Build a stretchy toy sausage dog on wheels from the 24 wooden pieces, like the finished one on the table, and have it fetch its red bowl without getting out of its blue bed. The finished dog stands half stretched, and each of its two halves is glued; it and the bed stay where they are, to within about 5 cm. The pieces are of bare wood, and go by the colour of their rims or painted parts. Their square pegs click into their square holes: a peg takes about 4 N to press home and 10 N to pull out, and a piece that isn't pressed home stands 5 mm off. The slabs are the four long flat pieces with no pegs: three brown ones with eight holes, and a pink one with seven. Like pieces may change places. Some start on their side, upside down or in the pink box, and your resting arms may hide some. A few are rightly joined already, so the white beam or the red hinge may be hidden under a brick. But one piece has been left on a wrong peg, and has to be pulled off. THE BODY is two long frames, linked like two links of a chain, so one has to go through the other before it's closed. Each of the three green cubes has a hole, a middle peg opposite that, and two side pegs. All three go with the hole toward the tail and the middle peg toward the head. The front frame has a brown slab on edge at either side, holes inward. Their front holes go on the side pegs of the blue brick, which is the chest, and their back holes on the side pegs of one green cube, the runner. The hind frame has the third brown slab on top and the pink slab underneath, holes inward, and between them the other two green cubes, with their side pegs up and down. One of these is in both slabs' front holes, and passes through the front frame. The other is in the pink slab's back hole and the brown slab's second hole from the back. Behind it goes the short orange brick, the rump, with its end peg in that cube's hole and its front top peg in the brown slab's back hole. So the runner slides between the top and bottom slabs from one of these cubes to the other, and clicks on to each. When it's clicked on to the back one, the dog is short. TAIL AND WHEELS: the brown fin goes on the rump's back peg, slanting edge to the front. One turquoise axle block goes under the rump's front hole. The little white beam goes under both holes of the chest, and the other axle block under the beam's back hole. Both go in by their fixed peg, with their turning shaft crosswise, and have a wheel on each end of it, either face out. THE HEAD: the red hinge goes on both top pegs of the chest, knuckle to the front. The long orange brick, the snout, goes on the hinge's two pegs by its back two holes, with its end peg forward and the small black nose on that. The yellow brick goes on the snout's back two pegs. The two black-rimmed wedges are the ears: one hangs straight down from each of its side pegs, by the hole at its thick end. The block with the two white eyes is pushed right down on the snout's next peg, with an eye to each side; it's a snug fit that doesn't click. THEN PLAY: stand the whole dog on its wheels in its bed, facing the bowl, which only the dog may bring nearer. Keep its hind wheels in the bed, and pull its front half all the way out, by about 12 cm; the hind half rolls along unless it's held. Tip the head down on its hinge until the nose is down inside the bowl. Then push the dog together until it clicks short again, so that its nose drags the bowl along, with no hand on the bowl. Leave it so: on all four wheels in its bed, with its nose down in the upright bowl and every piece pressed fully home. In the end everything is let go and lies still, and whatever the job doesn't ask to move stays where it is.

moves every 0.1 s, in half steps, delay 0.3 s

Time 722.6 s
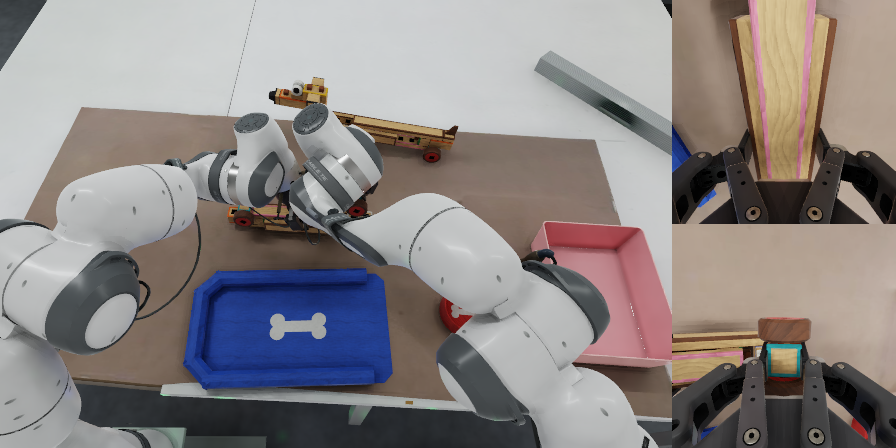C558 R515721401529594518596471497032e558633290 L482738396526597498505500600064e414624302

R496498460494500508490
R496498460494500508490
R494498462496500508490
R494494464496500508490
R492490464496502508490
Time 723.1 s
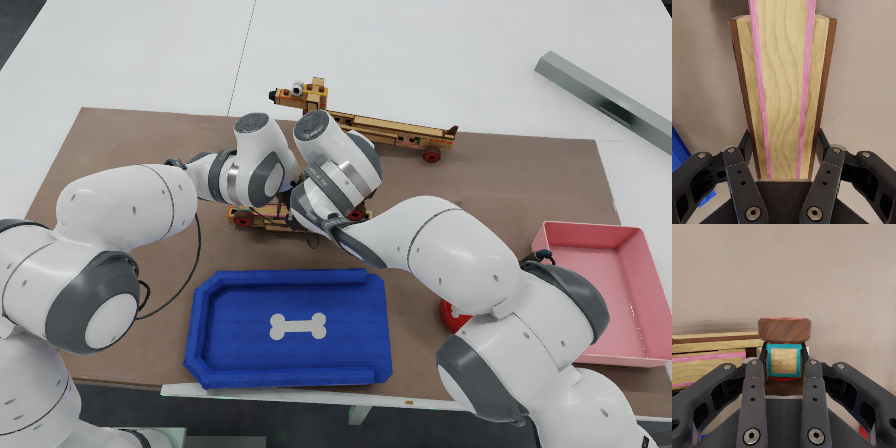C558 R515724400528594518596472496032e558633290 L482738396526597498505500600064e414624302

R494488464494502508490
R494488464494500508490
R494488464494500508490
R494488464494500508490
R496488466494500506490
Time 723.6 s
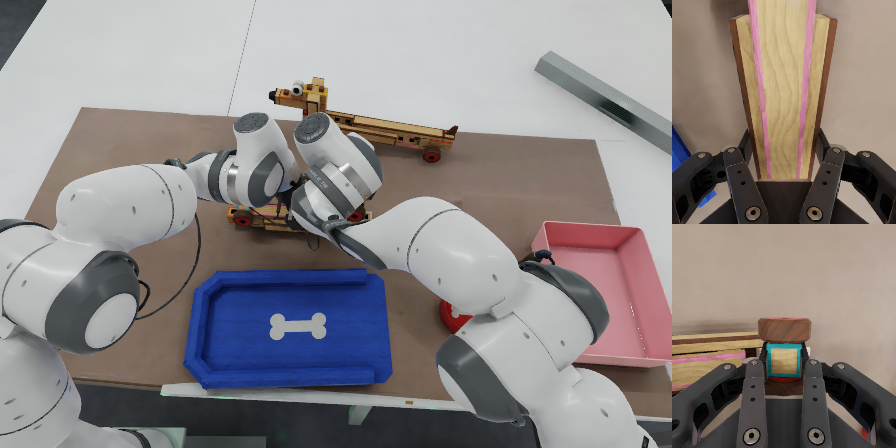C558 R515725400528594518596473496032e558633290 L482738396526597498505501600064e414624302

R498488470
R503492480
R504496492
R504500500
R502502506
